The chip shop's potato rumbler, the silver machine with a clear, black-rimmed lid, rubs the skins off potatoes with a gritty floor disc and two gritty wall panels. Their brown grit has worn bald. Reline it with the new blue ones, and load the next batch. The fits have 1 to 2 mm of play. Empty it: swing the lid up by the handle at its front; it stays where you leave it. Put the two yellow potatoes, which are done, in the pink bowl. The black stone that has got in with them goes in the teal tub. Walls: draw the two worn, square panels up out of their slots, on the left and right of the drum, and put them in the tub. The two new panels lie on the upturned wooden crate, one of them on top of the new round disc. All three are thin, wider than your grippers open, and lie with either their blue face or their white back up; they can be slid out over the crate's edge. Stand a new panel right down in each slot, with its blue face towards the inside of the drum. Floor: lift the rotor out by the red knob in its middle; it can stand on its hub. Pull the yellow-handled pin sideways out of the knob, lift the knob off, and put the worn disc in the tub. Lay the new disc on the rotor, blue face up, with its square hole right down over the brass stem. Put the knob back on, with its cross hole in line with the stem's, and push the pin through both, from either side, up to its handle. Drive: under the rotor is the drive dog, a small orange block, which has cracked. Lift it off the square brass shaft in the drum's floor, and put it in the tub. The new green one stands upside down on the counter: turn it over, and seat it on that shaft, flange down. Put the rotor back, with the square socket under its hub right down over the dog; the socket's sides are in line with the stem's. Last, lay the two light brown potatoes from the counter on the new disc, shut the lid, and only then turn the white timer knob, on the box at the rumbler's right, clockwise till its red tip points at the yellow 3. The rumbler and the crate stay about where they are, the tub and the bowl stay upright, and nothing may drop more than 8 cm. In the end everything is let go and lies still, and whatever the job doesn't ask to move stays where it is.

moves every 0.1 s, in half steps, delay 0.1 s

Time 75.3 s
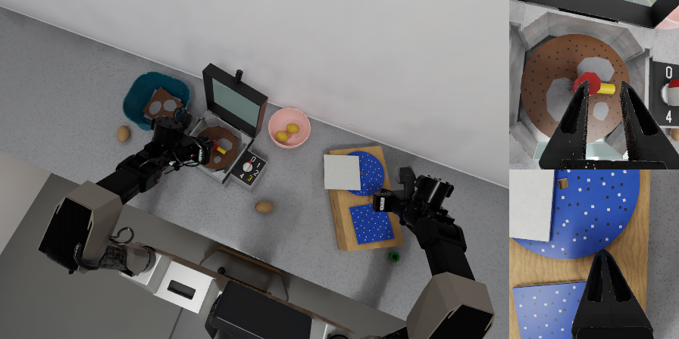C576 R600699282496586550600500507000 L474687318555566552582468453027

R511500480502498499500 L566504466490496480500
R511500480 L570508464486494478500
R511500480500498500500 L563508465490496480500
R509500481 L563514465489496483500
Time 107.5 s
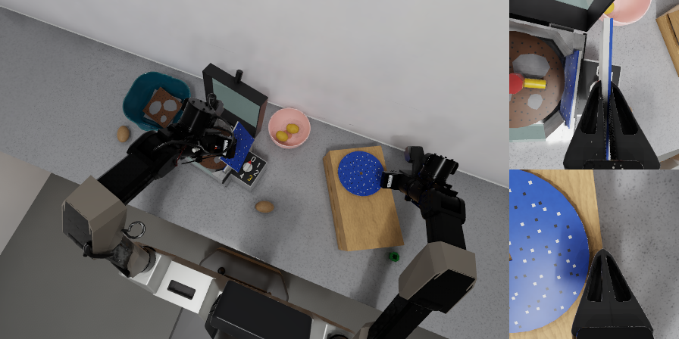C576 R611704299502586551600501496000 L487670316551577538584464459006

L442494537504504516494
L430492545505504517494
L451496533503500512494
L451502533503500512494
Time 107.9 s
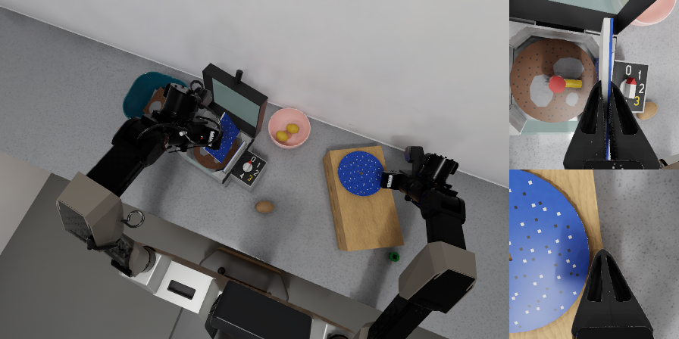C576 R611704299502586551600501496000 L477668321545581538585475455006

L440506538505504517494
L430506545504502520494
L433516543503502518494
L444524538504502516494
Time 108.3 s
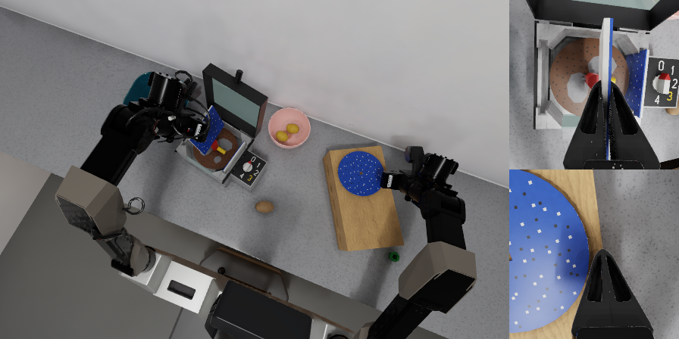C576 R611704299502586551600501496000 L467668327537584539584487448006

L452526531504502514494
L462522522500502511494
L470516517499500507494
L476516514500498506494
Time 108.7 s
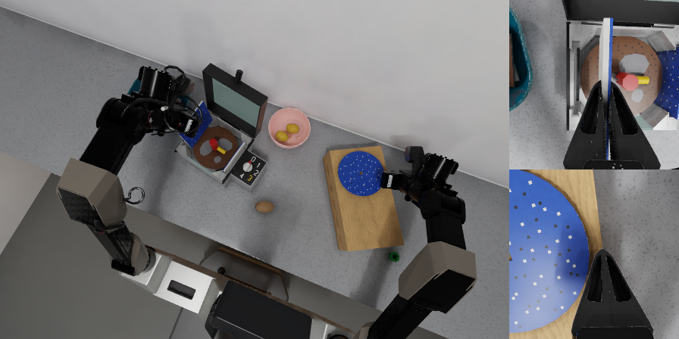C576 R611704299502586551600501496000 L460672331532586540584494446006

L479512513502500506494
L482512510500502506494
L482512510
L484514509500500504494
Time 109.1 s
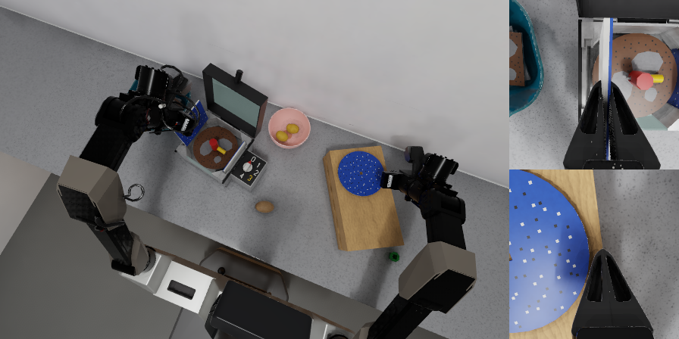C576 R611704299502586551600501496000 L457673332530586541583498445006

L482514510
L484514509500500504494
L488510507
L493506505
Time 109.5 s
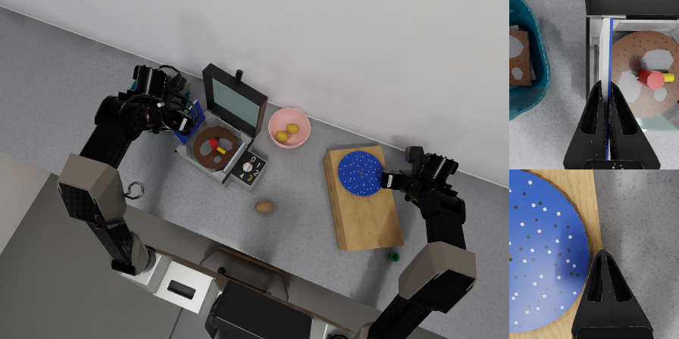C576 R611704299502586551600501496000 L455675334528587541583500444006

L495504504
L495504504
L494504502
L494504502
L496502502
hold
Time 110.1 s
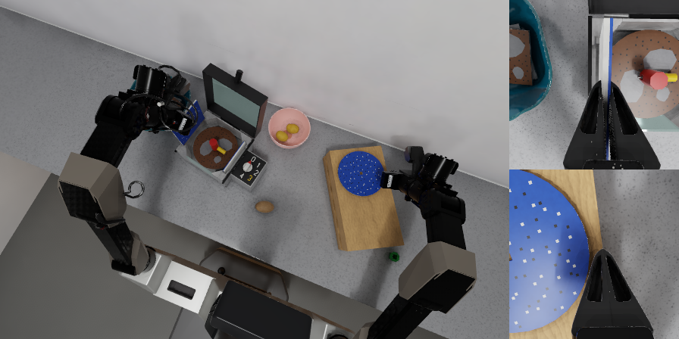C576 R611704299502586551600501496000 L455675334528587541583500445006

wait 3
L498500501
L497500503503500501494
hold
hold
L499506498
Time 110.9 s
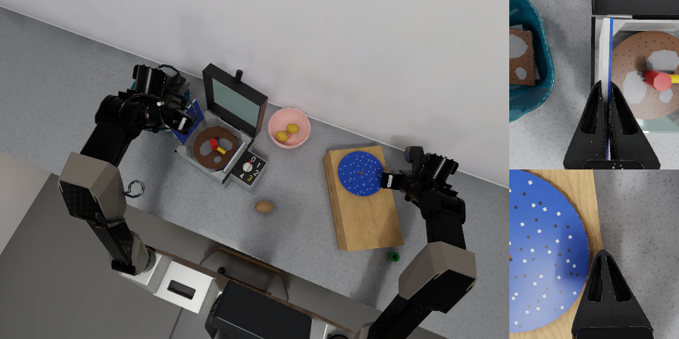C576 R611704299502586551600501496000 L454675334527587542583501445006

L499512498
L499514498
L502512499
L502510499
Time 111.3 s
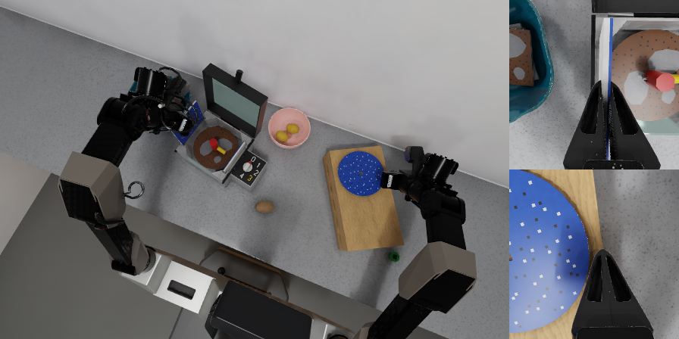C576 R611704299502586551600501496000 L454678334527587542583501445006

L502514499
L502518499
L500514500
L499512498
